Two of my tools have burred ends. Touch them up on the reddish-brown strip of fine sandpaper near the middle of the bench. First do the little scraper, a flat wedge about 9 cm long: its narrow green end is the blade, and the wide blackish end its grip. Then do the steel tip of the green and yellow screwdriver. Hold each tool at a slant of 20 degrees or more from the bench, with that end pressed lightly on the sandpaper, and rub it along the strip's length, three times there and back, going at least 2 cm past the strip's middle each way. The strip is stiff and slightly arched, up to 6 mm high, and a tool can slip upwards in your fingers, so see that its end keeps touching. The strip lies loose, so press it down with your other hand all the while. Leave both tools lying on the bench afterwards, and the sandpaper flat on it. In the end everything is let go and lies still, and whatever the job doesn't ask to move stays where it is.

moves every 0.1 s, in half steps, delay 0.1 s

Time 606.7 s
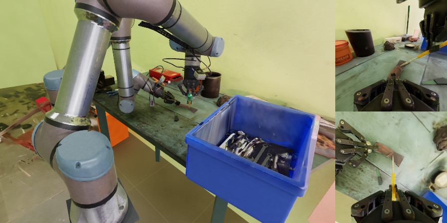C529 R522607463495595470599500485011 L511625500585553492491500400000

R522502479496500499490
R505502493
R491500505
R477502514496500501490
R472502524
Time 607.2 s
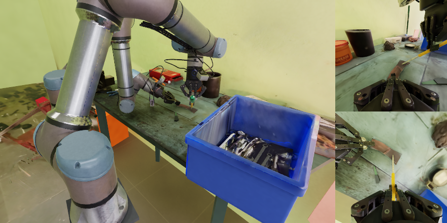C529 R523607462495595469599500485011 L511625500585553492491500400000

R467502527496500501490
R464502531
R463502530496500501490
R460502532
R469500525
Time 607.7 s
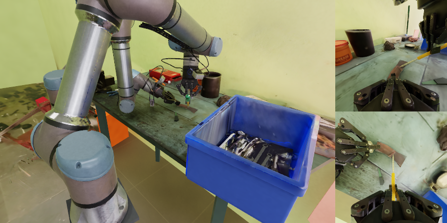C529 R518607466495594467599500485011 L511625500585553492491500400000

R469502525
R469502525496500499490
R467502529
R463502530
R469502525
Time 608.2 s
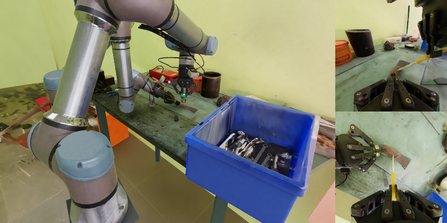C529 R513608470495594466599500485011 L511625500585553492491500400000

R474502520496500501490
R481504515
R495504503
R510504491496500501490
R521504481
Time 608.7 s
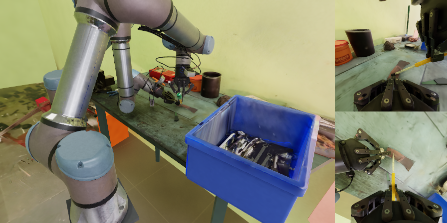C529 R511608472495593464599500485011 L511625500585553492491500400000

R529504472496500501490
R526502476
R527504474
R529504472
R531504471496500499490
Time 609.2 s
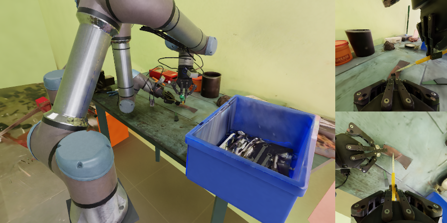C529 R514608469494593463599500485011 L511625500585553492491500400000

R536502467
R531502473
R531502473
R531502471498500502490
R534502469
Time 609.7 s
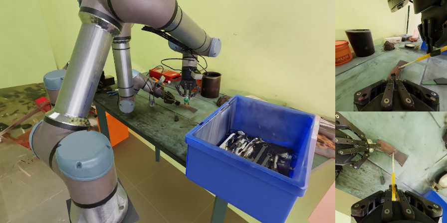C529 R519609465494592461599500485011 L511625500585553492491500400000

R536502467496500501490
R531502473
R526502476
R520504479
R505504493496500499490
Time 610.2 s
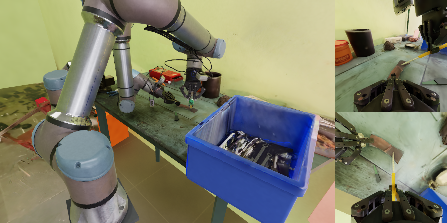C529 R523609461494592460599500485011 L511625500585553492491500400000

R491504505
R479502517496500499490
R470502523
R467502527496500501490
R465502529
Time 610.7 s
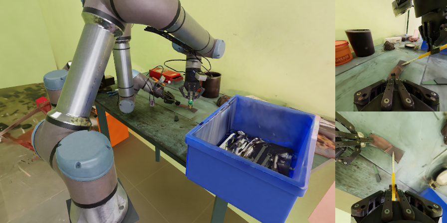C529 R521609462494591459599500485011 L511625500585553492491500400000

R463502530
R462502532496500501490
R469500525
R469500525
R467502527
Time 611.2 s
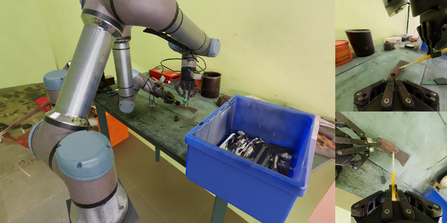C529 R516609466493590457599500485011 L511625500585553492491500400000

R465502529
R463502530498500500490
R469502525
R476504520496500501490
R481504517
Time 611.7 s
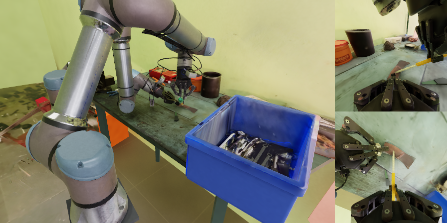C529 R511609470494590456599500485011 L511625500585553492491500400000

R495504503
R510504491
R521504481496500501490
R529504472
R534504467
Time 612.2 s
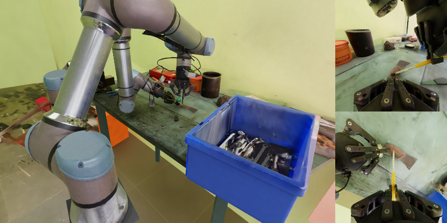C529 R512610470493589455599500485011 L511625500585553492491500400000

R536504465496500501490
R536504465
R538502466
R531502473496500499490
R531502473
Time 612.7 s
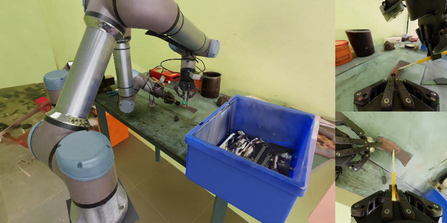C529 R517611465492588454599501485011 L511625500585553492491500400000

R531502473
R531502473
R529502472
R529502474
R524502478
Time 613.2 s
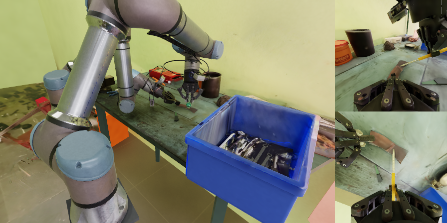C529 R521611461493588452599500485011 L511625500585553492491500400000

R521502481498500500490
R519502483
R514502486496500501490
R510502489
R505492493
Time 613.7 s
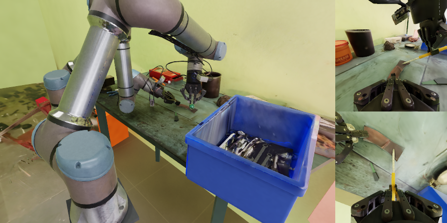C529 R524611458493587452599500485011 L511625500585553492491500400000

R503482496
R502468498
R502456500
R502460500
R502468500
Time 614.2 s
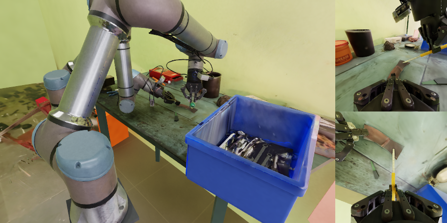C529 R524608458492587451599501485011 L511625500585553492491500400000

R502480500
R502488500
R502492500
R502496500
R502496500
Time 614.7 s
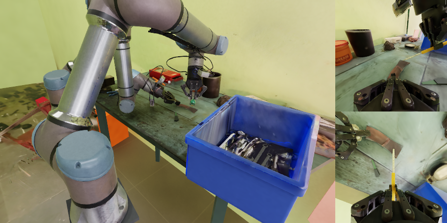C529 R524605458492587451599501485011 L511625500585553492491500400000

hold
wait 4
R502506498500502498490
R507518497507510495490
R513534496516520490490
R517552493527530486490
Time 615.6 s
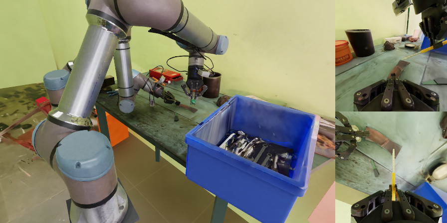C529 R525606458492588452599499483011 L511625500585553492491500400000

R522566489535542484490
R527574486544550479490
R528576480548554478490
R528570478552556478490
R524562476552554478490
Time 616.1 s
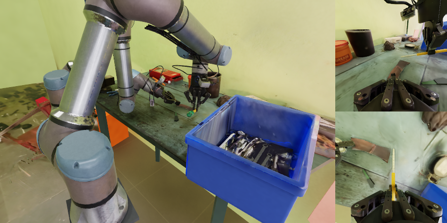C529 R529616456493596473592496460011 L511625500585553492491500400000

R518550475548550482490
R514538478541542485490
R507526481530532489490
R504516488521522493490
R501508492513512496490
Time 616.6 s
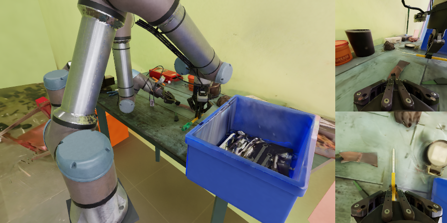C529 R532622453498600496580499440011 L511625500585553492491500400000

R499504496507508497490
R498504498
R498502500
R498502500
hold
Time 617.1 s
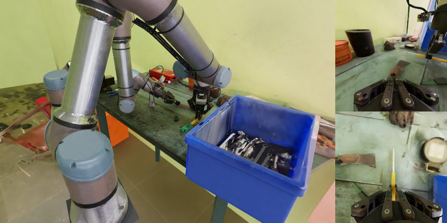C529 R532623452499600499578500437011 L511625500585553492491500400000

R498504500 L500496500
R498504500 L500490500
R500506500 L500484500
R500506500 L500480500
R500508500 L500476500
R500508500 L500476500
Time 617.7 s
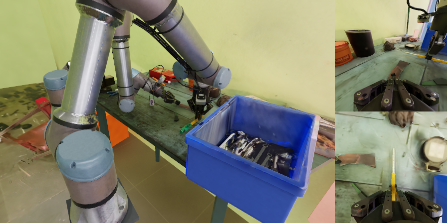C529 R532623452500600499578500437011 L511624500584553492491500400000

R500508500 L500478500
R500508500 L500478500
R500508500 L500480500
R500508500 L500482500
R498506500 L500484500
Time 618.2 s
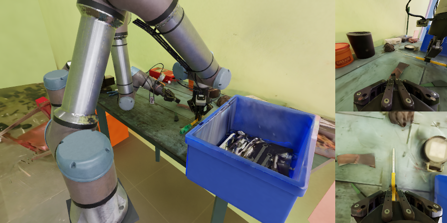C529 R532624452500600499578500437011 L511621500584553492491500400000

R498506500 L500486500
R498506500 L500486500
R500506500 L500486500
R500506500 L500486500
R500504500 L500488500
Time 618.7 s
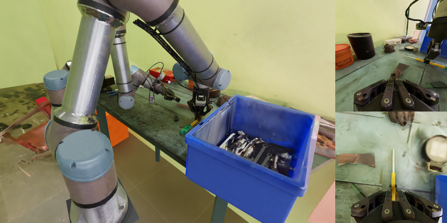C529 R532625452499600499578500437011 L511620500584553492491500400000

L500488500
R500504500 L500490500
R500504500 L500492500
R500506500 L500494500
R500506500 L500496500
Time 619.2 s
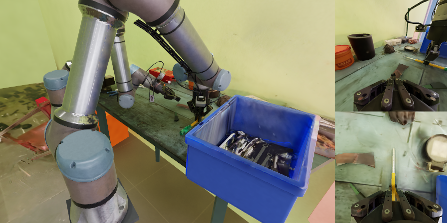C529 R532625452499600499578500437011 L511619500584553492491500400000

R500508500
R500506500
R500504500
hold
hold
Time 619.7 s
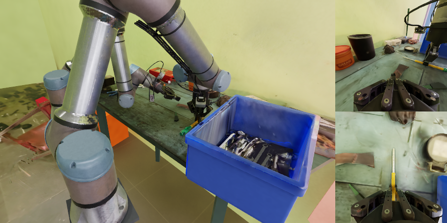C529 R532626452499600499578500437011 L511618500585553492491500400000

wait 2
R500500500500500500540 L500488500500500500540
R500500500500500500540 L500476500500500500540
R500500500500500500540 L500470500500500500540
R500456500500500500540 L500448500500500500540
R500410500500500500537 L500428500500500500536
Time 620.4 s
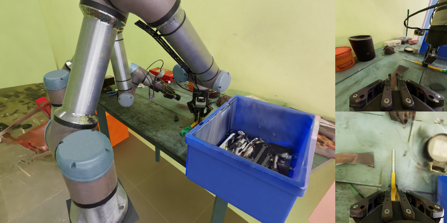C529 R532626452499600499578500437031 L511615500585553492491500400031

R500366500500500500521 L500410500500500500521
R502334502500500500505 L500398500500500500512
R502366502 L500420500500500500511
R502402500 L498444500
R500442500 L498468500
